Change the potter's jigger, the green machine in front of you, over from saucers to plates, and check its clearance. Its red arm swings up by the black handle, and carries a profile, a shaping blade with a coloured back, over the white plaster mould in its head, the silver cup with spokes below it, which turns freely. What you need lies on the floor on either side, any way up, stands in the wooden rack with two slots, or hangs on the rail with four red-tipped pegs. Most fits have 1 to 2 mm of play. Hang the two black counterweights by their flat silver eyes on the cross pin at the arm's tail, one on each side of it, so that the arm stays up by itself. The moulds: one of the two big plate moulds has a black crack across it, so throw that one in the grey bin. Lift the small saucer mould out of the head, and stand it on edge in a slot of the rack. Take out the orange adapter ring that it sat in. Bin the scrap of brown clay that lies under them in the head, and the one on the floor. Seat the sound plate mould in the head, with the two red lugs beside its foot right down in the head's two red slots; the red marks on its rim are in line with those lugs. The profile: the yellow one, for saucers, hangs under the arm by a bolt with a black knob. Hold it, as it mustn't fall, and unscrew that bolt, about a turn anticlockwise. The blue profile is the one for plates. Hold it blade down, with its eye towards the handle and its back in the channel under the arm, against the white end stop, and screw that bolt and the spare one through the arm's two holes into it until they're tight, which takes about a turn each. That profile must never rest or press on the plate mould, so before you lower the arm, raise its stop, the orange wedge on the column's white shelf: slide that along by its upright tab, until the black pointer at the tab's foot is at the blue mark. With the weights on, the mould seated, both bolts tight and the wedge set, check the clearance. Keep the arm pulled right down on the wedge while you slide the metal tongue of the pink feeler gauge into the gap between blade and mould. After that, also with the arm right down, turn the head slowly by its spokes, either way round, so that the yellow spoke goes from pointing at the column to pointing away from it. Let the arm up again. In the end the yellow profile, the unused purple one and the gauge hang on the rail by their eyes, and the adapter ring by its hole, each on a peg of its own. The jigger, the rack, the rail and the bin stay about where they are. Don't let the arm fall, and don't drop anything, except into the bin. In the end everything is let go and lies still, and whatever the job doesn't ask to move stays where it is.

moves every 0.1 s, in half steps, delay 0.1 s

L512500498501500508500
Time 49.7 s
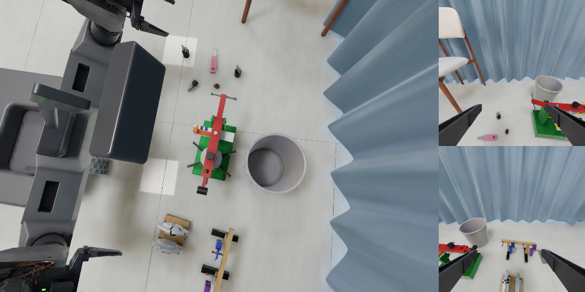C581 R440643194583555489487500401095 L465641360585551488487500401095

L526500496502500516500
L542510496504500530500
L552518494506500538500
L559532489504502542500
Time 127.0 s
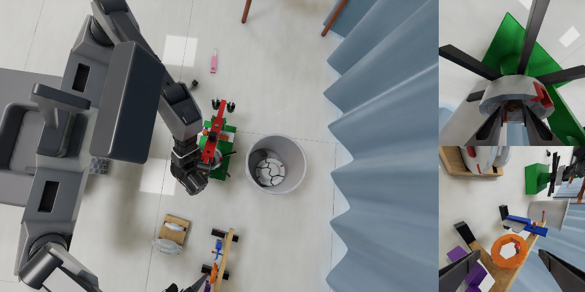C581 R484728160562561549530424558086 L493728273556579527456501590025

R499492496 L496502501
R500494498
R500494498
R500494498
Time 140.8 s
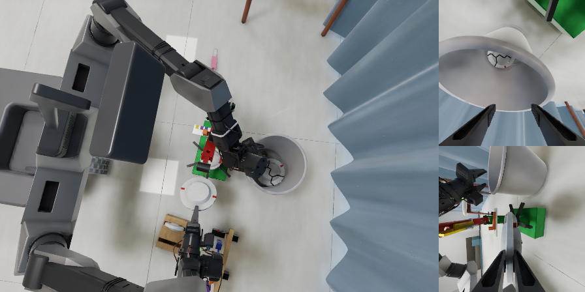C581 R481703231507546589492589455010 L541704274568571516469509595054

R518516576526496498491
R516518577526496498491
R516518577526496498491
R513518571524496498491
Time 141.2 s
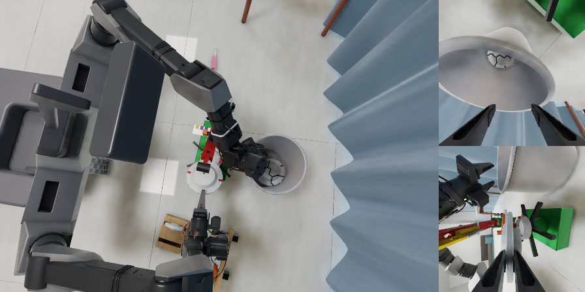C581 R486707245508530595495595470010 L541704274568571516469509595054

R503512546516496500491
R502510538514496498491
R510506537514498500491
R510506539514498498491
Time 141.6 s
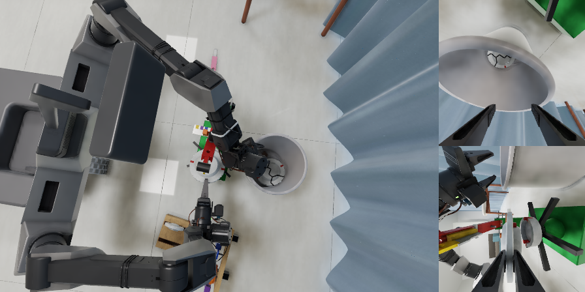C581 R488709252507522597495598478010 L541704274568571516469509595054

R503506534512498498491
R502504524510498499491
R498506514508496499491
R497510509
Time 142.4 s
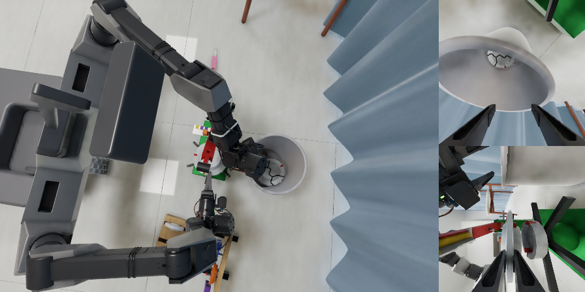C581 R490714258507515599498599485010 L541704274568571516469509595054

R497502505
R496498503
R498494502
R498494502
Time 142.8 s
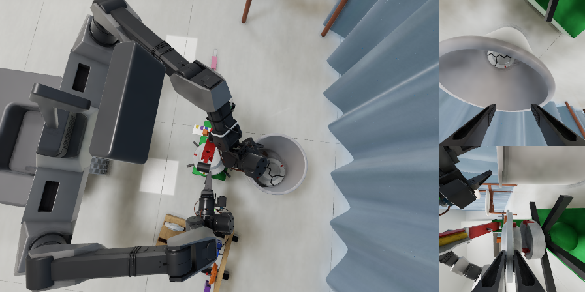C581 R490715259507515599497599485010 L541704274568571516469509595054

R498494502
R498494502
R500496502
R500496502
hold
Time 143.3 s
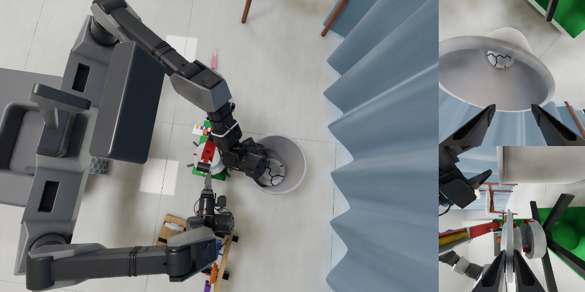C581 R489715259506514599497599486010 L541704274568571516469509595054

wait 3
R502504502498500500491
R505510505494502499491
R507512507494502499491
R503512506
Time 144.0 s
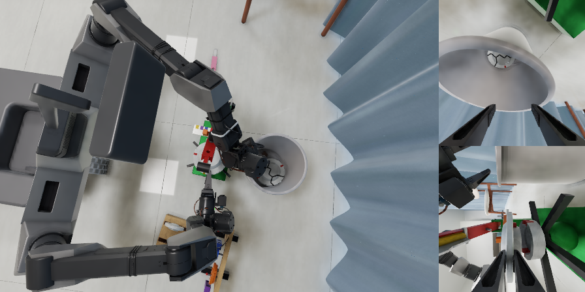C581 R490715259506516598497599484010 L541704274568571516469509595054

R500518502
R500522500
R498524498
R496522499
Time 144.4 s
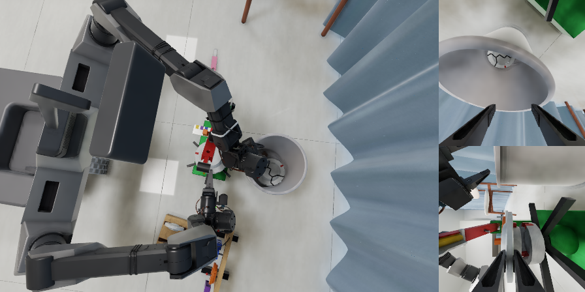C581 R491717260507516598499599484010 L541704274568571516469509595054

R498524498
R500524498
R500518498
R497512496
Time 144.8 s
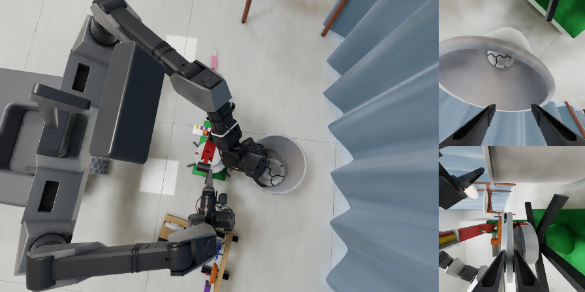C581 R490720261506516599498599484010 L541704274568571516469509595054

R499508496
R499506496
R499506496
R499506496
R497506496
R500504498
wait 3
R500500500500500500540 L501474506492506503490
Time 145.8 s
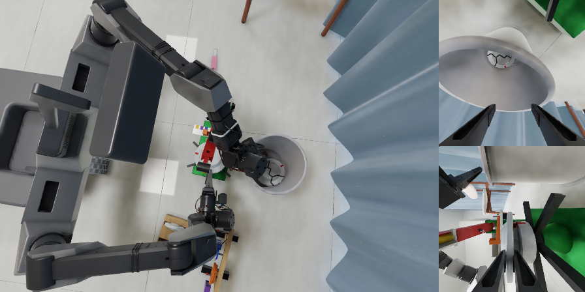C581 R490721261506517598497599484010 L541704274568571516469509595054

R500500500500500500540 L500446512487512508490
R500502500500500500537 L502418524485514510495
R500502500500500500517 L506404527481514509500
R500500500500500500505 L504416528485514508500
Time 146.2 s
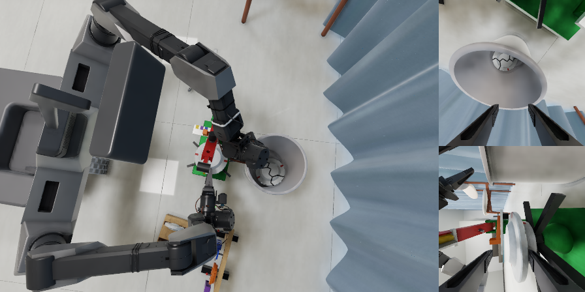C581 R490721261506516598498599484053 L539696276563577503477515596045

R498496476 L494422529486516512500
R497492454 L486424526484522517500
R501494455 L489440524490516512500
R499480456495500493470 L489438524487516510500
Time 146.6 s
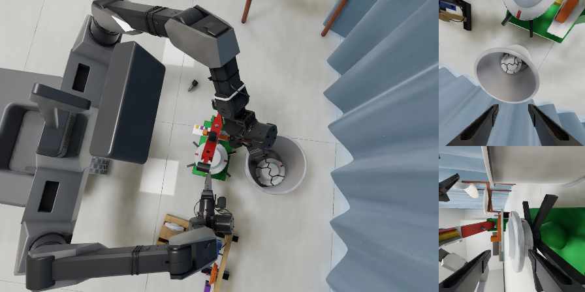C581 R490720256506516599498599484056 L537683280555582487487524596045

R489466453492498487470 L473442522484524517500
R486448458489496479482 L462442528485526520500
R484436462483494470500 L461438526483524519500
R483430470483492470500 L453452521481526519500
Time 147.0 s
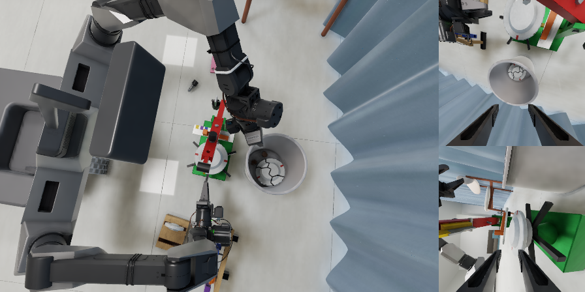C581 R485713248505522597514596477026 L529672283538586466501536593045

R484428472485492468500 L444464521483526521500
R486432474485492468500 L435478522485524520500
R484434476483490468500 L430486519483524521500
R494456485489494481500 L456494515490514514500
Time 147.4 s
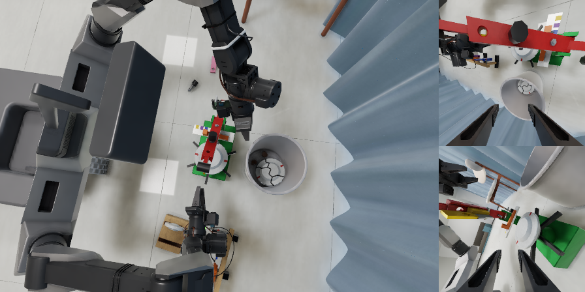C581 R482703244504530595535589470026 L518668285519585451510548587045

R496460488491496483500 L457502513492512511500
R490460487488492475500 L438506507484520517500
R488466490491494481500 L445508510490516514500
R495460495491494479500 L449514514492512513500
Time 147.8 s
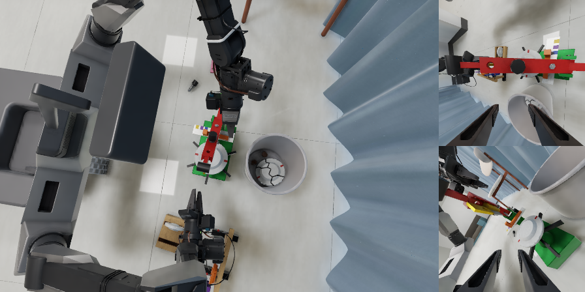C581 R480694241505536593550580466026 L506669287502582442514557581045

R491460497486490476500 L438516507486516516500
R496464499491492479500 L449518510492514513500
R498460502490490477500 L461518508494510511500
R496460503486488472500 L464520503492510511500
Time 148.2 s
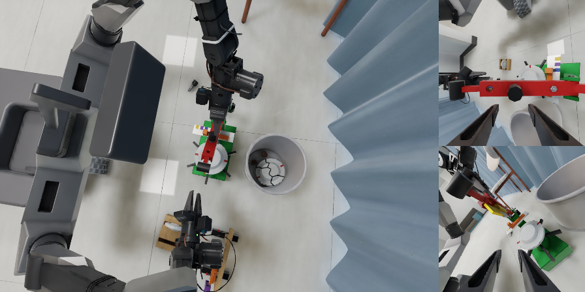C581 R479689240505542590562569464026 L497671288490577437516564575045

R499452506485486470500 L475516506497506509500
R503452508485486468500 L488512504
R506454513487486468500 L496504503
R506456515487486466500
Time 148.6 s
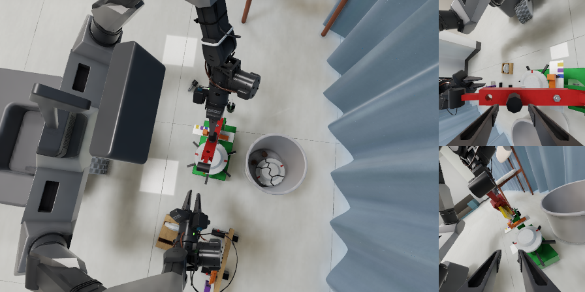C581 R479682241507551586578551464026 L493673289485575435515567573045

R511458519485486466500
R517458522487486466500
R518460524489486467500
R517468522490488471500
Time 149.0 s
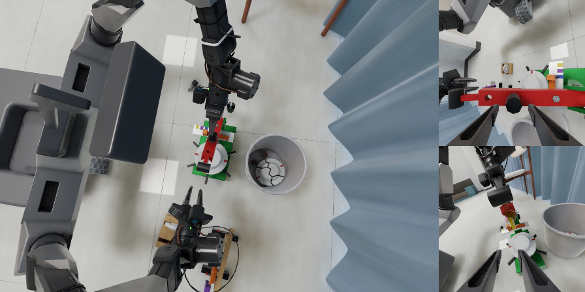C581 R482675245511559580591526468026 L493673289485575435515566573045

R515476518491490479500
R515480516493492483500
R510484515494492485500
R508486513494492485500
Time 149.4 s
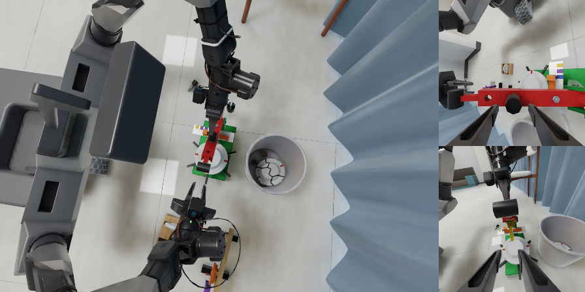C581 R484672247514561578595513472026 L493673289485575435515567573045

R508488513494492487500
R505490509497496490500
R505492509497496490500
R507494509492494489500
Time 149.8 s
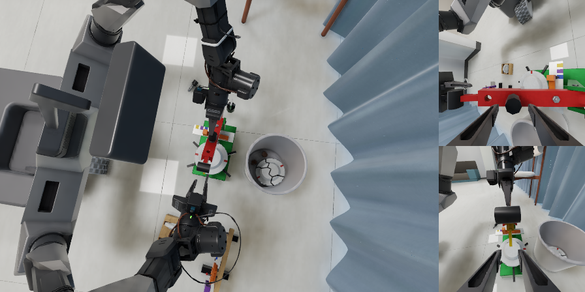C581 R485671249516563576597505476026 L493673289485575435515567573045

R505494509495494493500
R503494506
hold
hold
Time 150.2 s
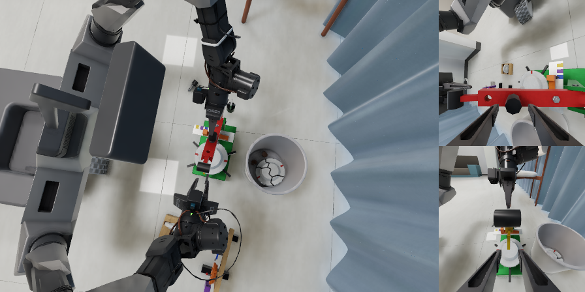C581 R486670250516564575598500478026 L493673289485575435515567573045

hold
R501514522 L499500496501496506500
R504530542 L499502492501490510500
R499530536 L499502492501490508500
R497534531 L499504494501488510500
R503532530 L501504494502484514500
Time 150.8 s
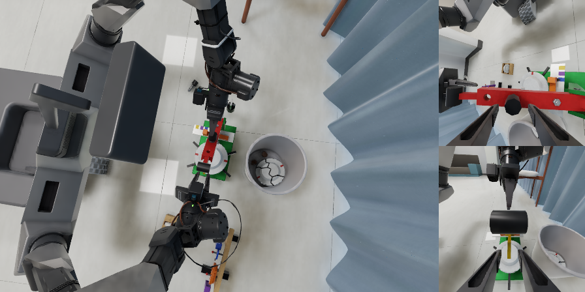C581 R487673255517564575598499479026 L493674288485574435508567574045

R503530532 L501506496504486512500
R500526524 L503506491502484514500
R501520518 L504506489502478516500
R500514510 L502510488501486510500
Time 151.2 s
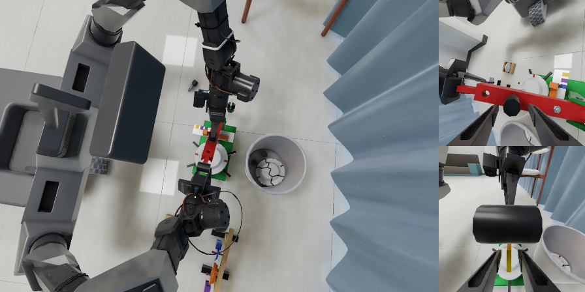C581 R488677260517564575598499479026 L493675287485574435493565576045

R499510506 L498510486
R498506502 L496512486
R500504502 L498512488
L499508492502496502500
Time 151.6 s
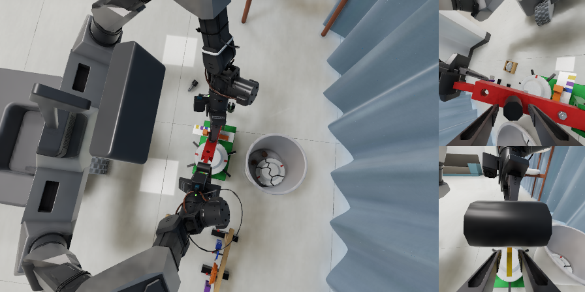C581 R488678261516564575598499479026 L493677285485574434489565575045

R500504502 L501508492
L498506488
R498502500500502500474 L499506492500498502460
R500500500500502500474 L499502496500498502460
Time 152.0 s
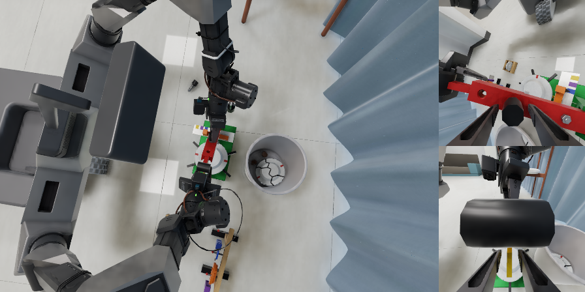C581 R489679261517564575598499479019 L493679284486574434488564576037

R498500500500500500488 L502500498500498502471
R500502498498500500495 L502500498502498502475
R500502498498500500495 L502500498500498502475
R500502498500500498495 L502500500500498500475
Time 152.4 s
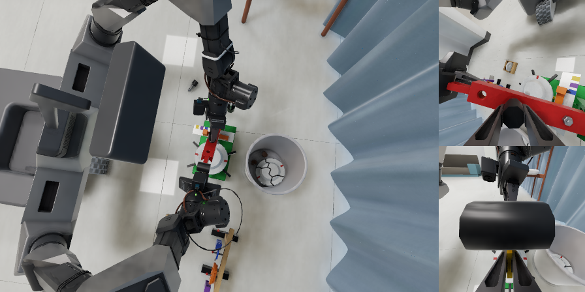C581 R488678261517564575598500479006 L493679284485574434488564575026

hold
hold
hold
hold
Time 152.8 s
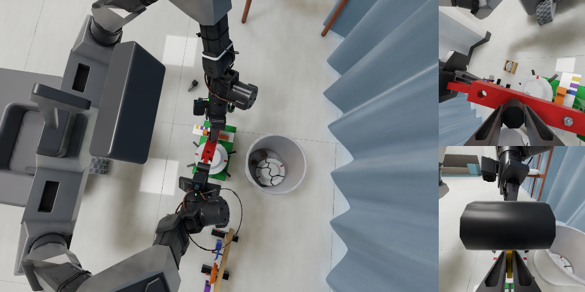C581 R488679261517564575598499479006 L493679284486574434487564575026

L500500500506468529490
L500498500513436557490
L500498500514428563490
L500498502514430563490
L500498502514430563490
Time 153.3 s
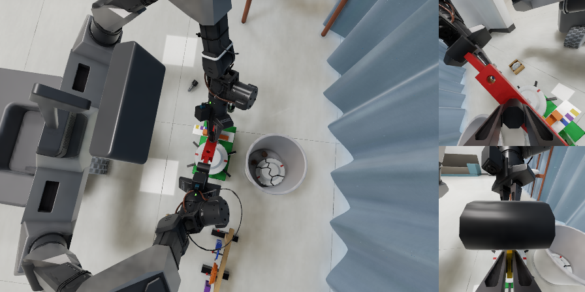C581 R488679261517564575598499478006 L493679284486574434432541561026

L498498502514428565490
L498498502514428565490
L498498502514430565490
L498498502512430563490
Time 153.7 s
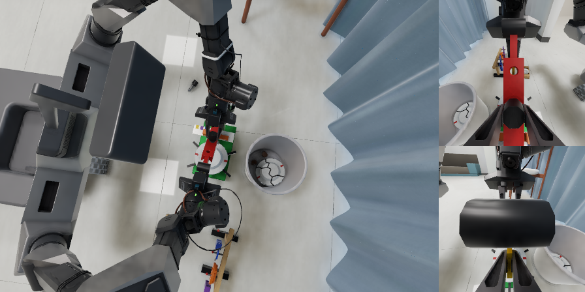C581 R488679261517564575598499478006 L493679284486574435401494514026

L498496502512428563490
L498496502512428563490
L498496502512430565490
L498496502512430565490
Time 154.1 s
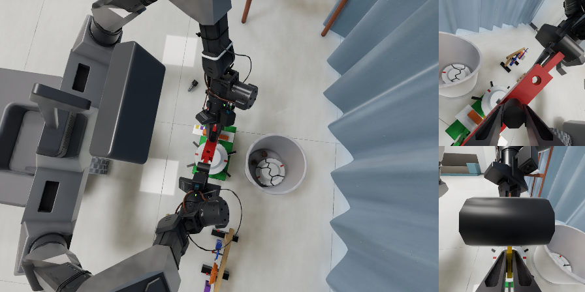C581 R488679261517564575598499478006 L493679284487574434430446453026

L498496502512430565490
L498496502512430565490
L498494502514430565490
L498494502514428565490
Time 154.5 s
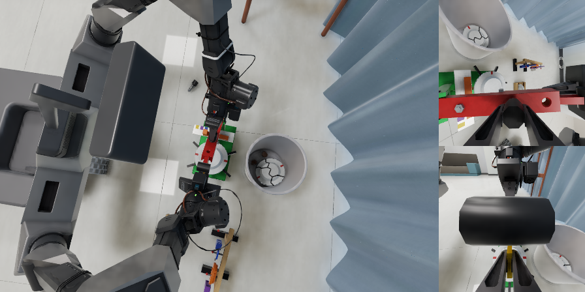C581 R488679261517564574598499478006 L493679284486574434488433427026

L498494502512428563490
L498494502512430563490
L498494502512430563490
L498494502512428565490
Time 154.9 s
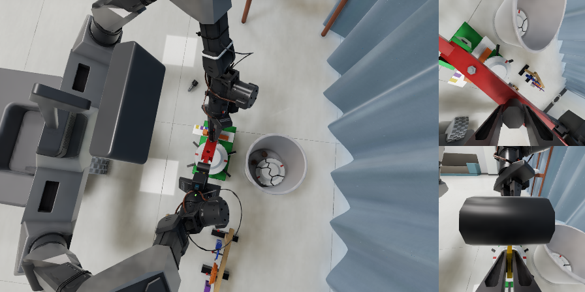C581 R488679261517564574598499478006 L493679284486575435559453434026

L496494503512428565490
L498494502512430563490
L500492502512430563490
L500492502512428565490
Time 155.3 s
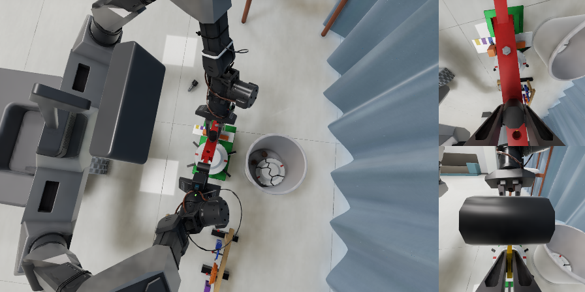C581 R488679261517565574598499478006 L493679284486575435599505485026

L498494502512428565490
L498494502512430563490
L498494502512430563490
L498486510507462535490
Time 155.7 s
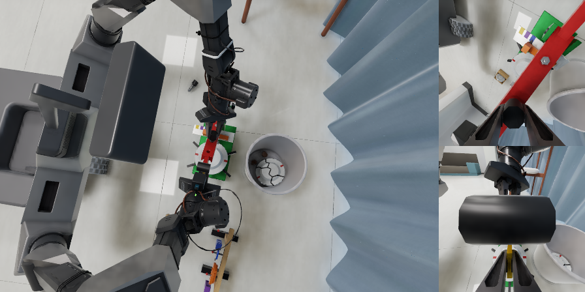C581 R488679261517565574598499478006 L493678284486574435583545533026

L499480518501494508490
L503474522
L505472521
L504482514
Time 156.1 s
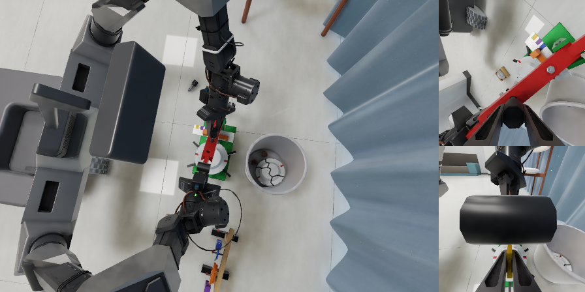C581 R488679261517565574598499478006 L494676287486574435574552543026

L501488508
L501494504
L500494502
L498496502
L499496504
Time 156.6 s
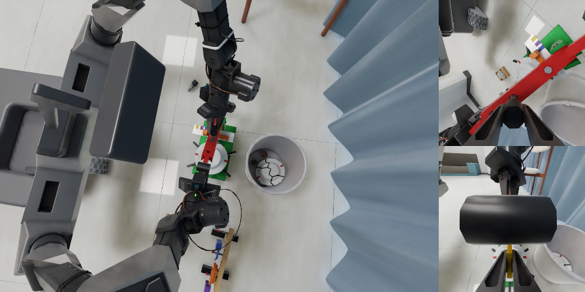C581 R488679261517565574598499478006 L494675288486574435574552543026

L500496502
hold
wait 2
R496514484
R492530471
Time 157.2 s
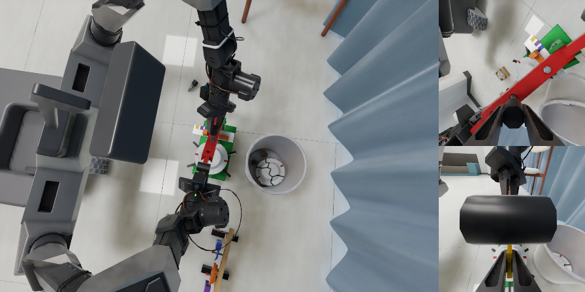C581 R488679261517564575598499479006 L494674288486574435575552542026

R491546455493502505495
R492556445483504509495
R497556438477504510495
R500556433473504510495
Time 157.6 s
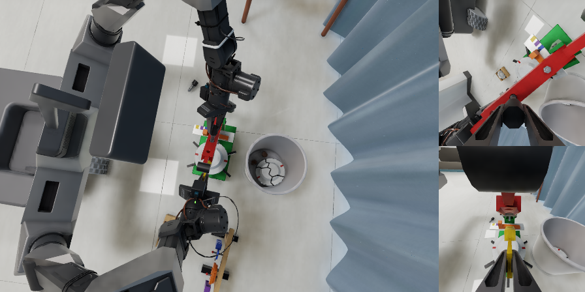C581 R487686254517568571598499479006 L494674288486574435575552542026

R505548443475504508495
R508544444477504506495
R503548441475502508495
R501548439475502510495
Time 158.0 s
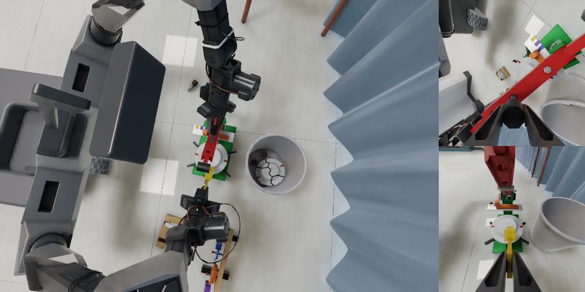C581 R487696241513582556598499478006 L494674288485574435574552542026

R501550439473504508495
R502552435471504508495
R499548441475502510495
R501548439475504508495
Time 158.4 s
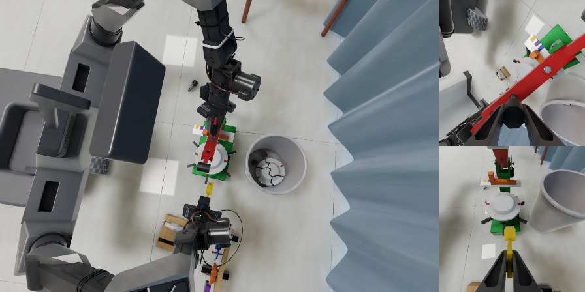C581 R488704232510590542597500477006 L494674288485574435574552542026

R501552437473504508495
R497550442475502510495
R497550440475502510495
R498552436473504508495
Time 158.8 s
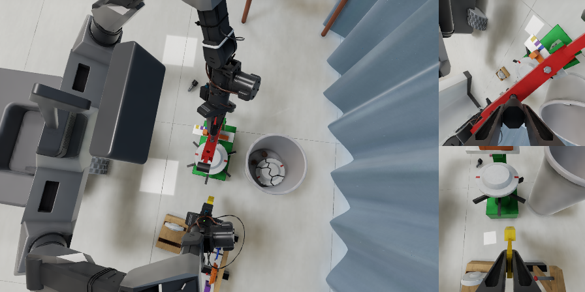C581 R488713221507596526597500476006 L494674288485574435575552542026

R497548440475504508495
R494542448479502509495
R495536456481502509495
R498530462485502506495
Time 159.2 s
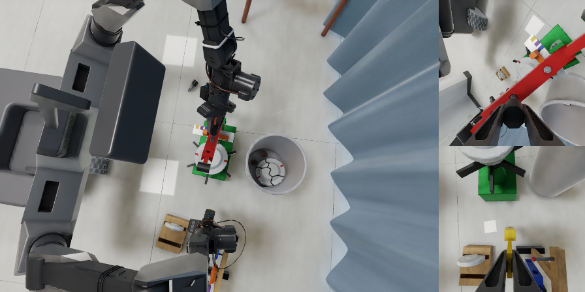C581 R489721210502600508597500475006 L494674288485574435575552542026

R496524470488502504495
R496518474490502503495
R503510481494502503495
R512506484
